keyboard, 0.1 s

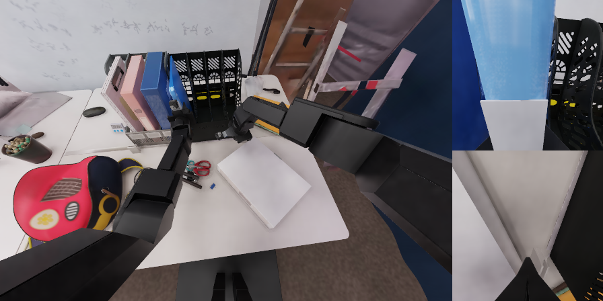R 56 577 394, -7 99 13, -37 -14 92, 0. L -189 479 507, -15 -1 99, 98 -10 15, 18. Base. Camera 673, 1 87 50, 100 -1 0

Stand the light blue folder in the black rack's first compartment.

R> a1 L> a1 r2 w1 x18
